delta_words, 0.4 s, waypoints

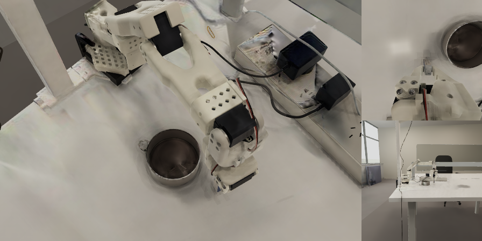R 62 485 150, 1 100 -2, -50 2 87, 11. Camera 530, 0 89 46, 100 0 0

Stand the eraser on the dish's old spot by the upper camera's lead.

R left 62 up 6 near 24 cw 5 close 7
